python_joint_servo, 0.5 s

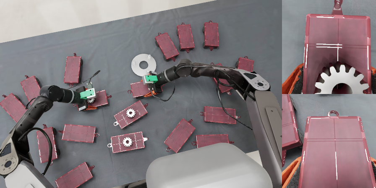R joints 18 155 -99 17 -38 -50, 492 -15 55, 1 76 -66, 100 -5 -3, 75. L joints -22 140 -107 -18 59 68, 503 256 37, -2 -49 -87, -100 2 1, 75. Camera 214 82 923, 28 -8 -96, -26 -97 0
right.servo_j([0.322, 2.705, -1.725, 0.302, -0.669, -0.869])
right.gripper.move(0.075)
left.servo_j([-0.381, 2.450, -1.872, -0.313, 1.032, 1.193])
left.gripper.move(0.075)

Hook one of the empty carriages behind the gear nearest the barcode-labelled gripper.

right.servo_j([0.343, 2.919, -1.859, 0.241, -0.652, -0.797])
right.gripper.move(0.062)
left.servo_j([-0.380, 2.462, -1.873, -0.308, 1.024, 1.186])
left.gripper.move(0.061)
